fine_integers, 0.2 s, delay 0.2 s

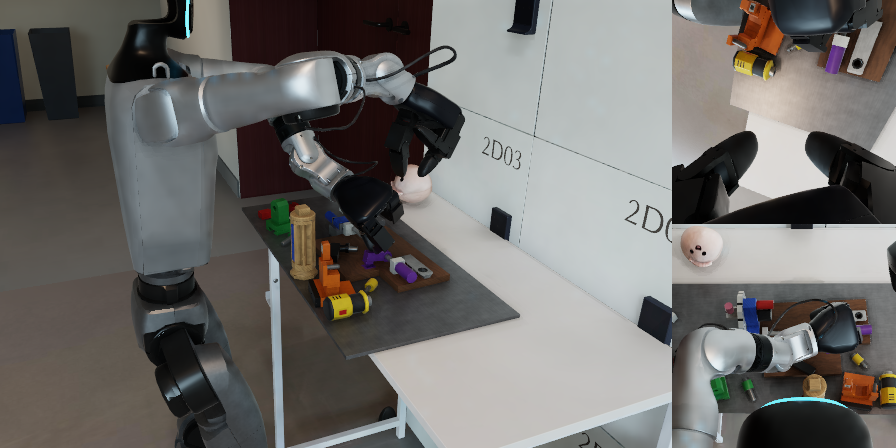R 332 -163 222, -22 -7 -97, 94 26 -23, 34, tips -16 63 128, -16 106 125, -50 44 59. L 332 -56 51, 39 5 -92, 8 -100 -3, 0, tips 5 81 118, 7 87 124, 46 41 54. Camera -90 -920 514, 34 85 -40, 93 -37 1
33150,-16265,22152,-18126,-23802,2891,3352,-1586,6332,12782,-1639,10560,12512,-5024,4394,5853,33177,-5588,5131,-30367,-1153,-6161,0,504,8105,11841,720,8674,12384,4602,4050,5417

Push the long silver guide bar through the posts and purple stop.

33152,-16274,22163,-18137,-23786,2879,3999,-1585,6337,12782,-1640,10562,12512,-5022,4395,5839,32702,-5281,5098,-30331,-1135,-5912,0,502,8111,11838,721,8677,12385,4602,4051,5412
